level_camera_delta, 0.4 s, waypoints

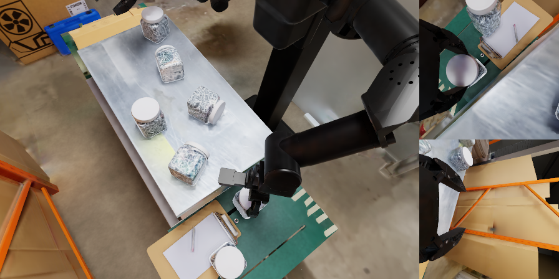R -360 529 755, -62 28 -73, -76 -1 65, 103. L 161 837 181, 0 100 -1, 19 1 98, 90. Camera 929, 1 90 44, 100 -2 0

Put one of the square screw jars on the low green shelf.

L500504501501500500513
